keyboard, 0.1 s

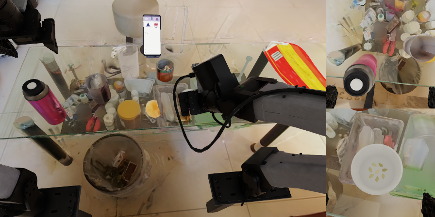R 118 489 367, -16 79 60, 96 -1 27, 94. L -302 321 383, -5 96 26, 98 0 18, 94. Camera 572, 3 83 56, 100 -3 0

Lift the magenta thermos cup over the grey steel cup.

R> a4 f5 w7 i1
